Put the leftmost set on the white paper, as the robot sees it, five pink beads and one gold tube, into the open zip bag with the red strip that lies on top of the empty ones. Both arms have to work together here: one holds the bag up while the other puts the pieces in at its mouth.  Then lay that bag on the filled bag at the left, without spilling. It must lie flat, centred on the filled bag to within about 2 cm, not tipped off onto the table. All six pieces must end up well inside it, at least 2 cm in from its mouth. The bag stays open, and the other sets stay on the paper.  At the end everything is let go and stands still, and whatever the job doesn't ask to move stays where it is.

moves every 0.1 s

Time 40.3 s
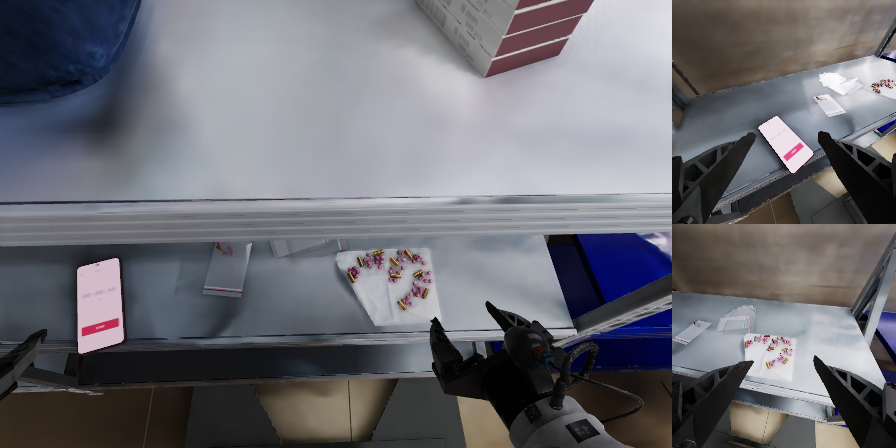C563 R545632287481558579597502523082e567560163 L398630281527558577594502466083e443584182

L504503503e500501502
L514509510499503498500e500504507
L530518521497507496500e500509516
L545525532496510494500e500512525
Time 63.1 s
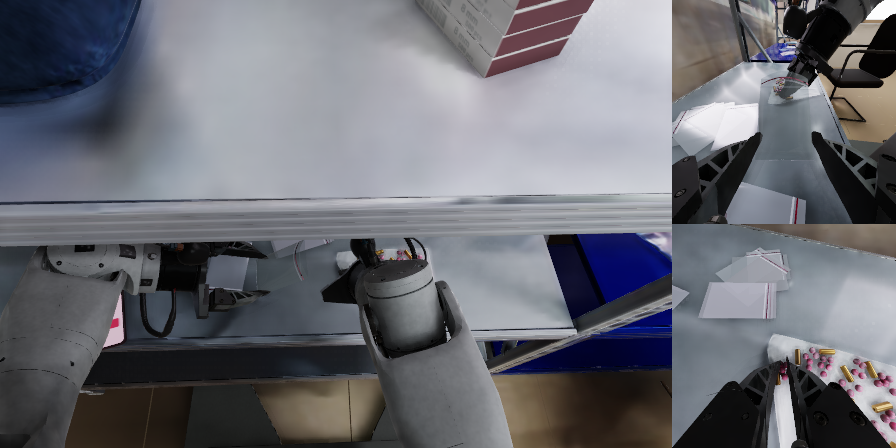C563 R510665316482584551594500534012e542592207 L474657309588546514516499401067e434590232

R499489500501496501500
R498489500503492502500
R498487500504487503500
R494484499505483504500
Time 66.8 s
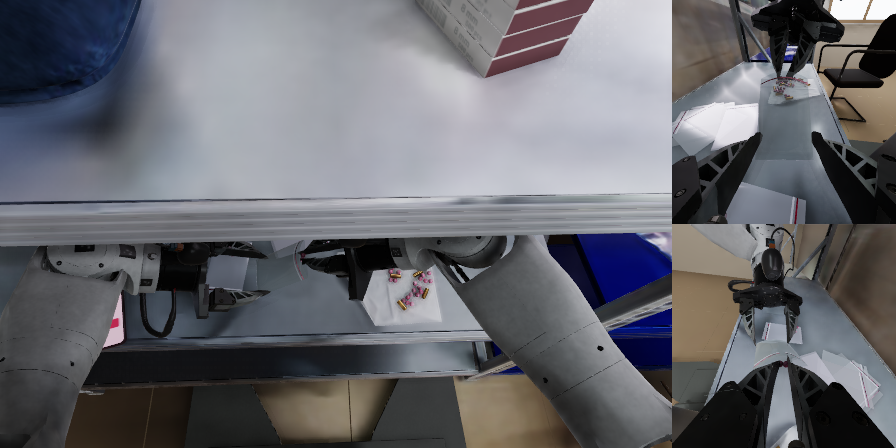C563 R487645311418556510503487599014e573590234 L474657309588546514516499401067e434590232

R500500500500500500505
R500500501
hold
hold
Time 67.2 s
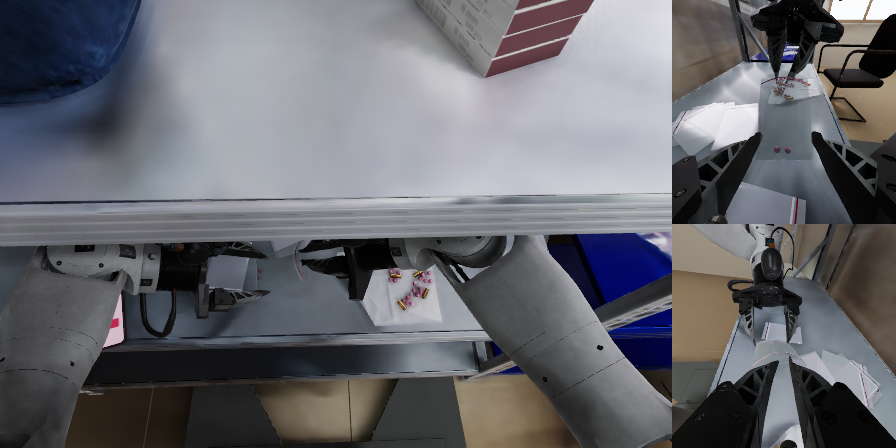C563 R487645311418557510503487599019e574590234 L474657309588546514516499401067e434590232

R504497500
R508494501500499500500
R518497502499496498500
R525503502498493496500
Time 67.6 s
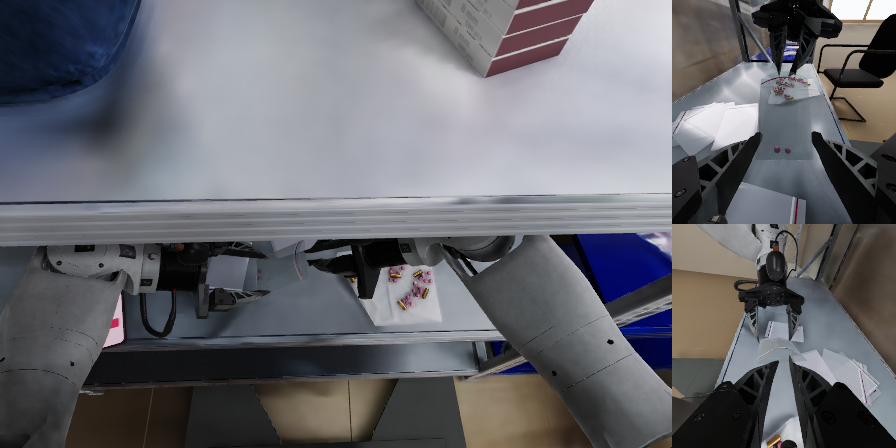C563 R492644311419558505498489599019e575589236 L474657309588546514516499401067e434590232

R530513504497491494510
R531520503496490494510
R525518503497492495506
R523516503498493495500
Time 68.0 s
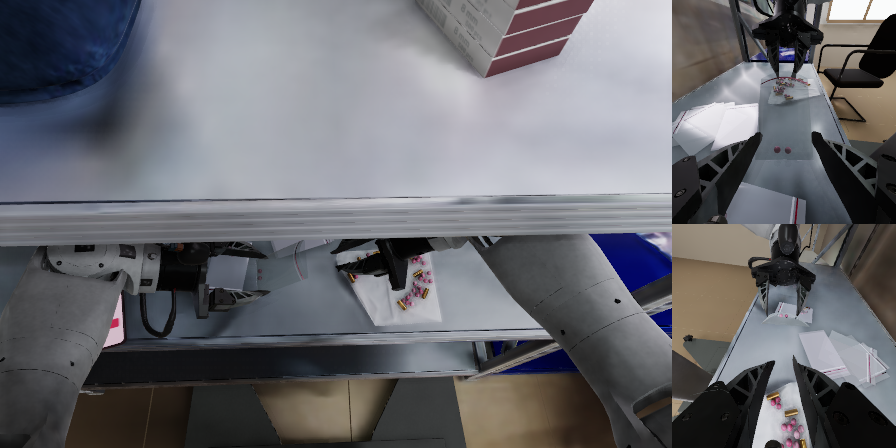C563 R502650312423563492484493599029e577586245 L474657309588546514516499401067e434590232

R521516501498493495500
R520514502497494495500
R516511501498495496500e504491517
R510507501499497498500e505492514
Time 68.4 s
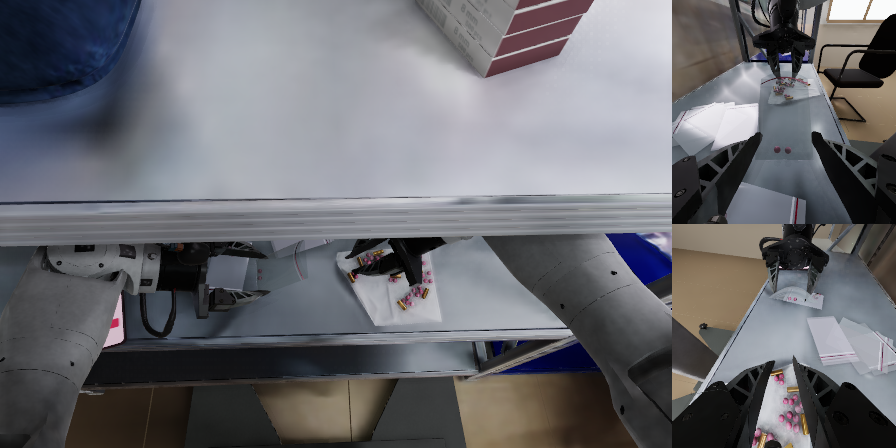C563 R508655312427567484476497597029e577584251 L474657309588546514516499401067e434590232

R511508500499497498500
R509507501499497498500
R507505501499498498500
R505504500499498499500
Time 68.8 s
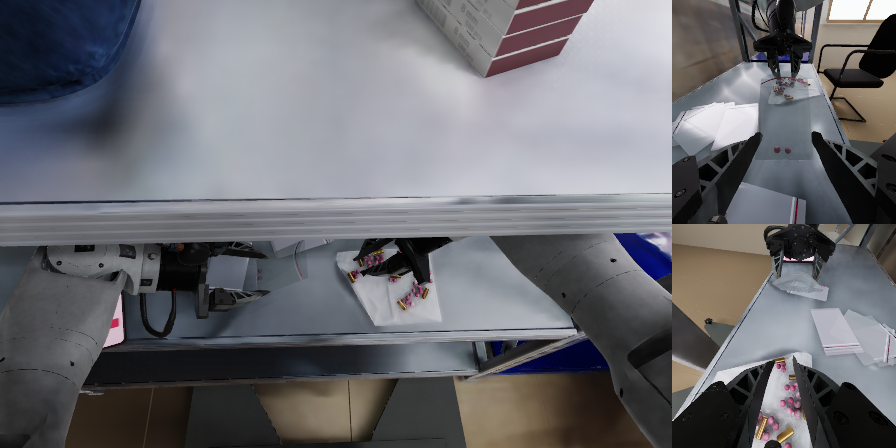C563 R512658312430569481473498596029e577582254 L474657309588546514516499401067e434590232

R506504500499498499500e503493509
R506504500499498499500e504492510
R508505500499498498500
R505503500
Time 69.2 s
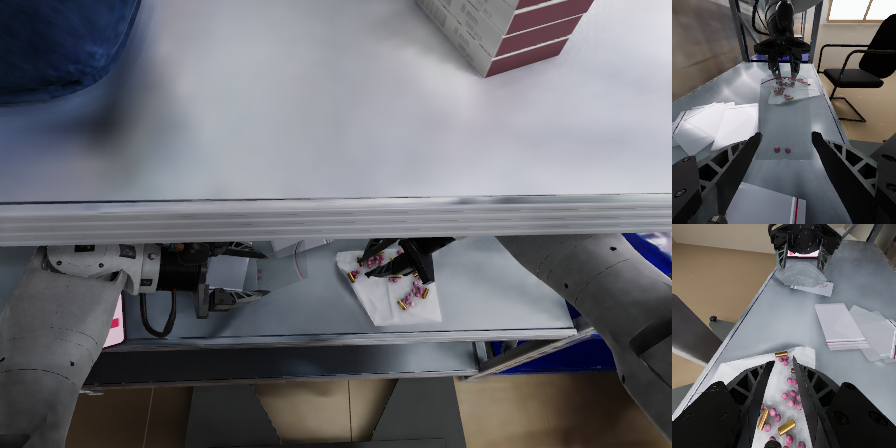C563 R514659312431569479471500596029e578580257 L474657309588546514516499401067e434590232

R502501501
hold
hold
hold
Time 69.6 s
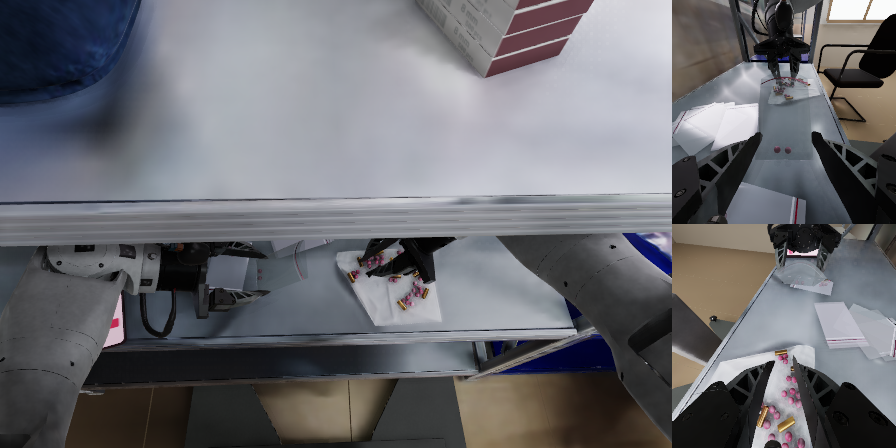C563 R514660313431569479471500596029e578580258 L474657309588546514516499401067e434590232

hold
R500499499500502499491
R501499499500505498491
R503500498501511497495
R503500498501517496500
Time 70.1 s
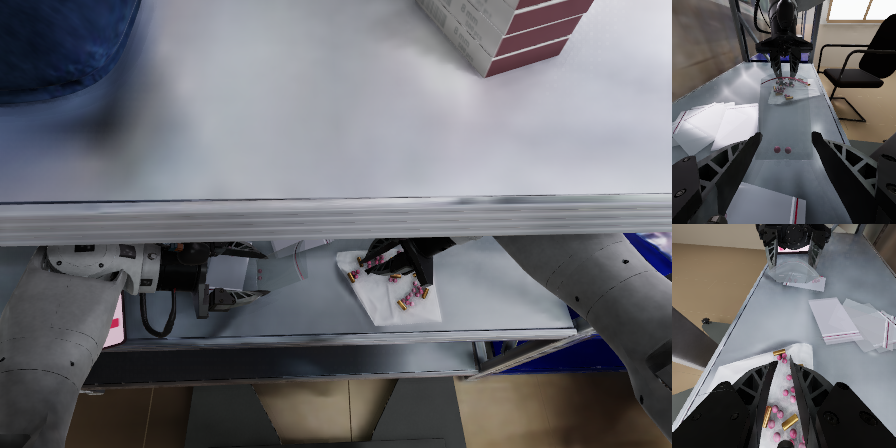C563 R514659313432572487482501598021e582581252 L474657309588546514516499401067e434590232

R503499495500518496500
R503498495500519496500
R503498496501519495500
R502498494500518496500
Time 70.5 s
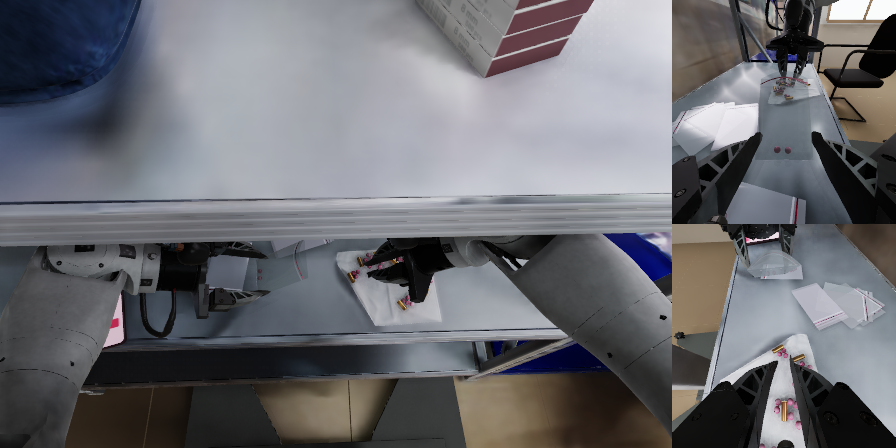C563 R516659312436576506510501600021e588583240 L474657309588546514516499401067e434590232

R501498496500512497500
R502499497500508498500
R502498500501504499500
R502499499
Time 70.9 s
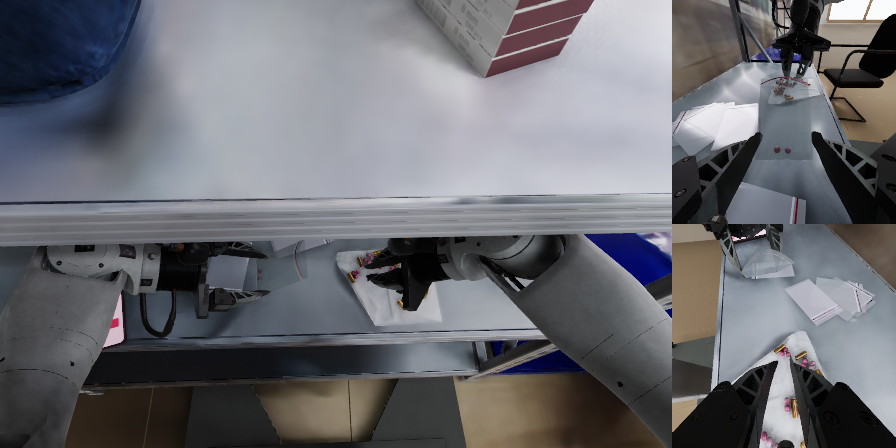C563 R516659311438577512519500598021e589583235 L474657309588546514516499401067e434590232

R502499501
R502499501
R502499501
hold
hold
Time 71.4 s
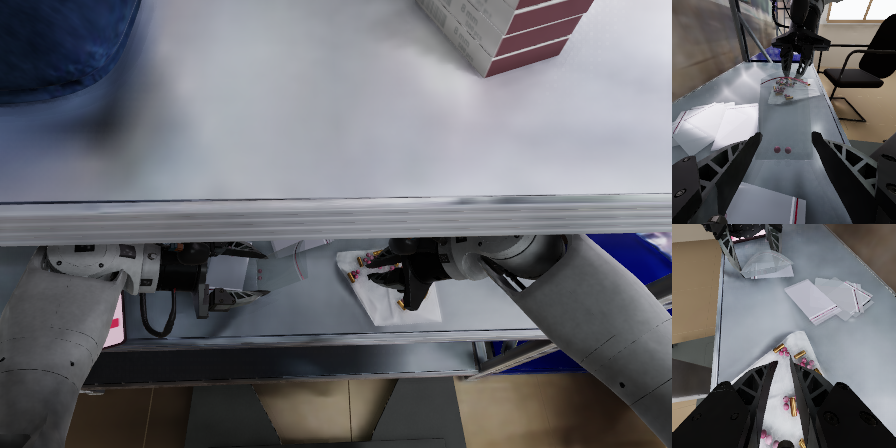C563 R516659311438578512519500598021e589583235 L474657309588546514516499401067e434590232

hold
R500500500500498500508
R499501500500495501508
R498501501500489503505
R498501502499484504500
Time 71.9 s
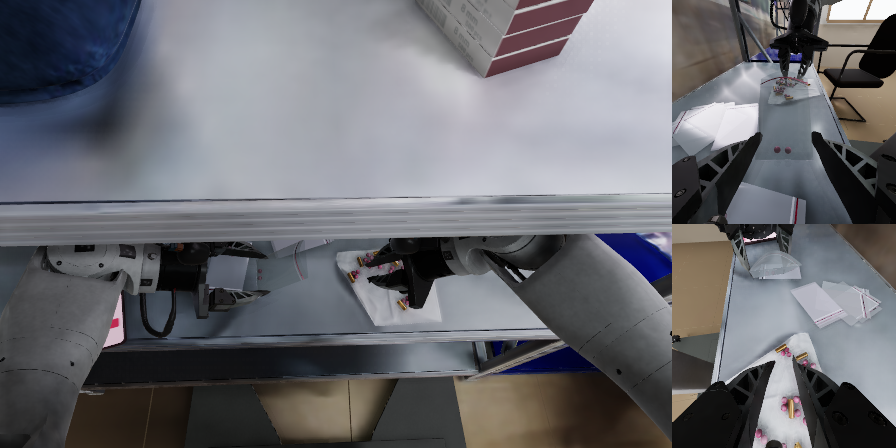C563 R516659311436576507511500599028e589583237 L474657309588546514516499401067e434590232

R497501504499482504500
R497501504500481504500
R497501504500481504500
R497502504500482504500
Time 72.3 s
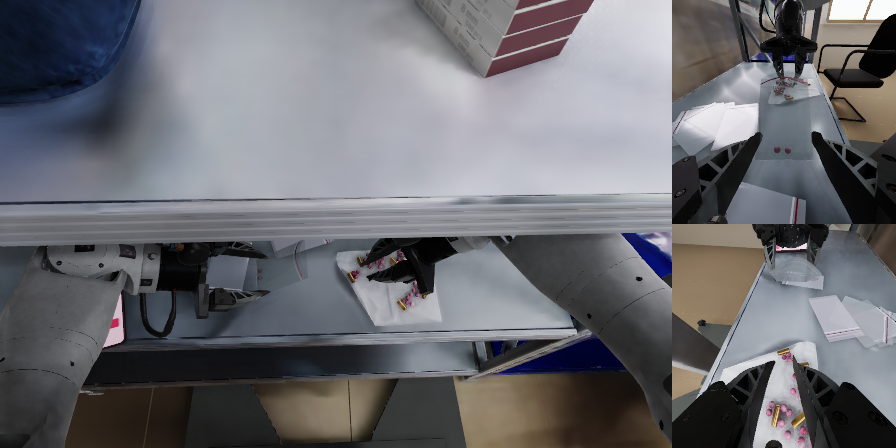C563 R515659311431572488483500599028e583581250 L474657309588546514516499401067e434590232

R498501504500488503500
R499501502499492502500
R500501500499496501500
hold
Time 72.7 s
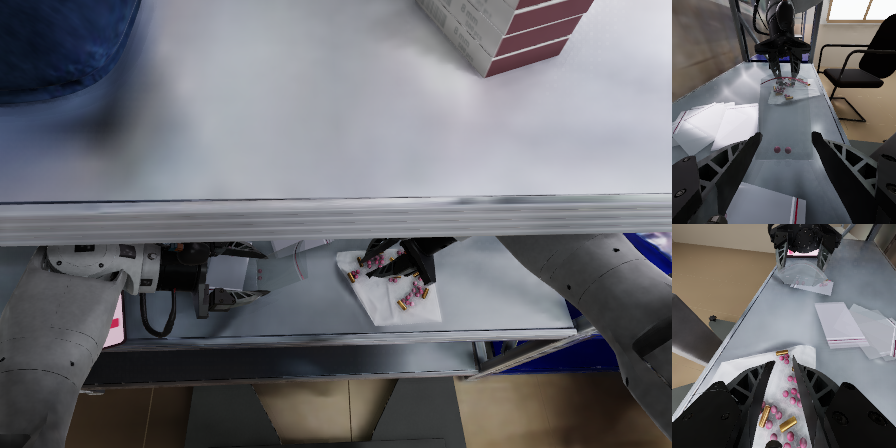C563 R514660312431569479471500596028e578580257 L474657309588546514516499401067e434590232

hold
hold
R494506497500498500500
R488512495500497500500
R486512495
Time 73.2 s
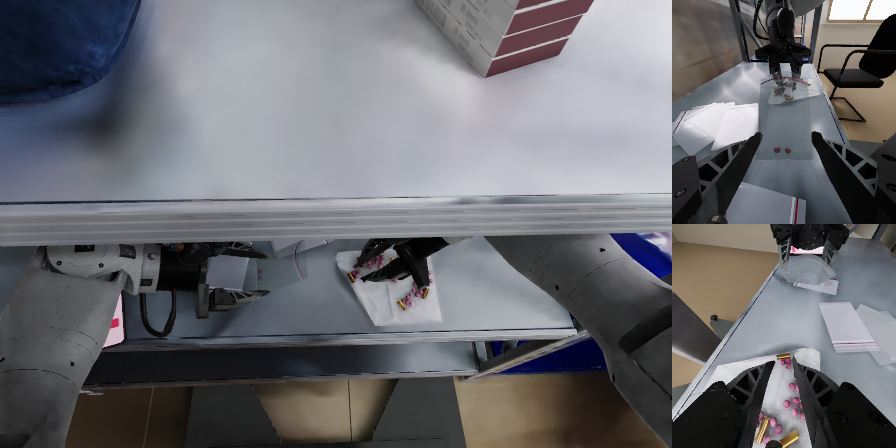C563 R512662311432569478469500595028e576581258 L474657309588546514516499401067e434590232

R490510497
R493507498
R494506498
R496503499
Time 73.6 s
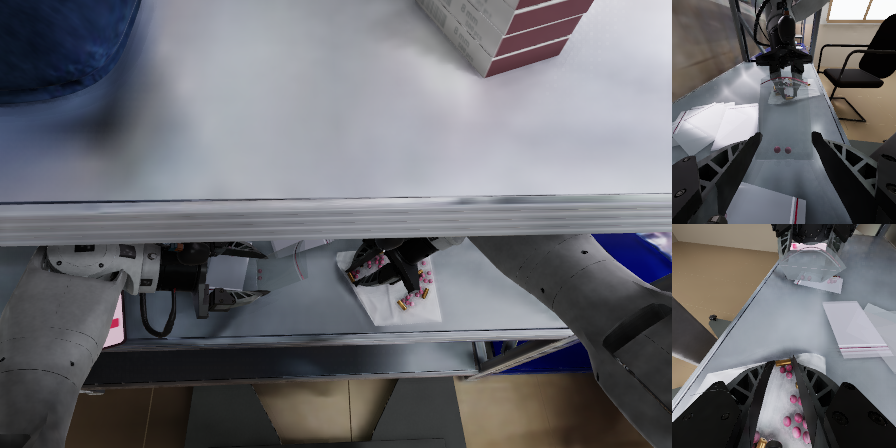C563 R509665310432569477469500595028e573581258 L474657309588546514516499401067e434590232

R497502499e502497504
R499501500500500500485e503497504
R503502500500499499485
R502501500500500499491
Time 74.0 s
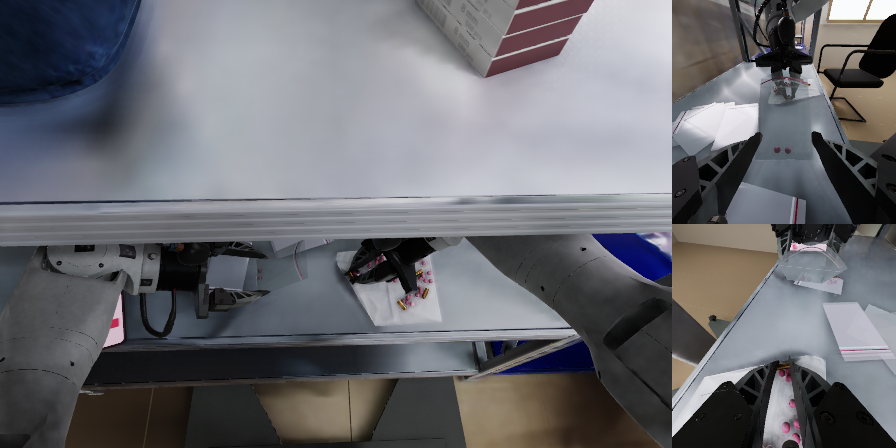C563 R508665310432569477469500595018e574581259 L474657309588546514516499401067e434590232

hold
hold
hold
R501496500500500500506
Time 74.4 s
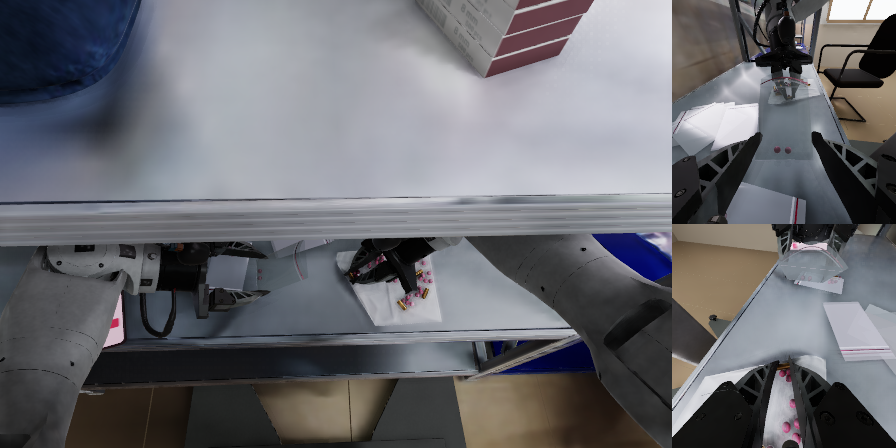C563 R508665310432570477469500595018e574581259 L474657309588546514516499401067e434590232

R500492500
R498486500501502501500
R495482501501503502500
R486468503502508506500
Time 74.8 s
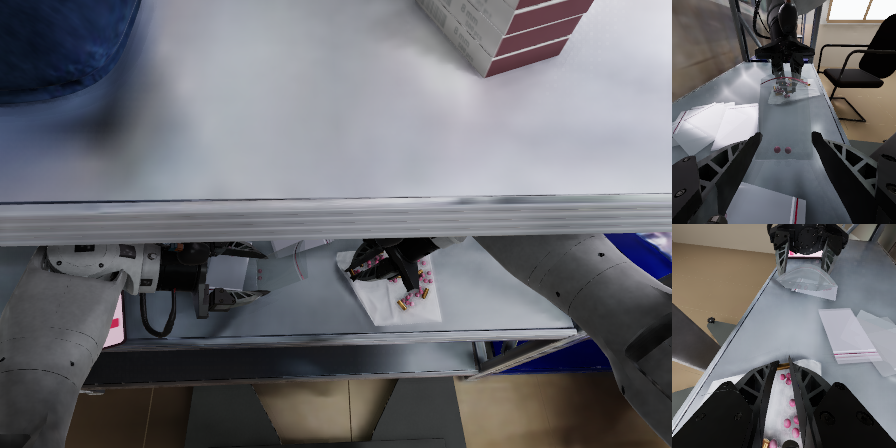C563 R508661310431569479471500596018e578581257 L474657309588546514516499401067e434590232

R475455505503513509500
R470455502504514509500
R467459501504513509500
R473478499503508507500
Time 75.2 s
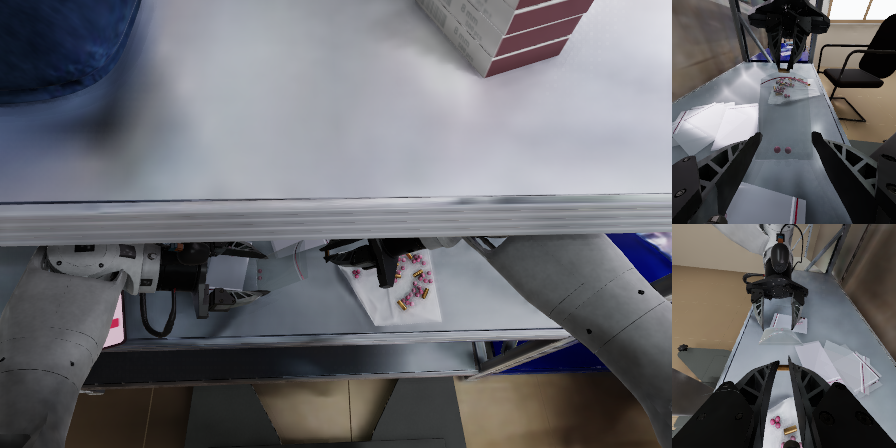C563 R495643312420560498492492599016e584583246 L474657309588546514516499401067e434590232

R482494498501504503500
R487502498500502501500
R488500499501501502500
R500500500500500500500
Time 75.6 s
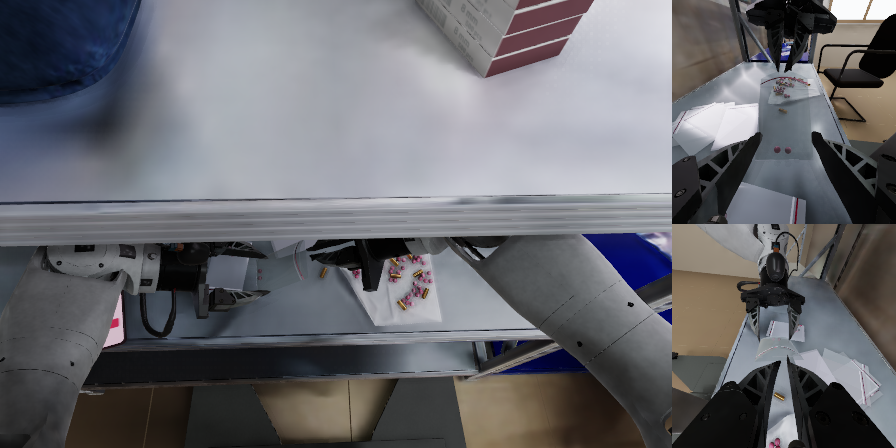C563 R491643312419558501495491600014e583584244 L474657309588546514516499401067e434590232

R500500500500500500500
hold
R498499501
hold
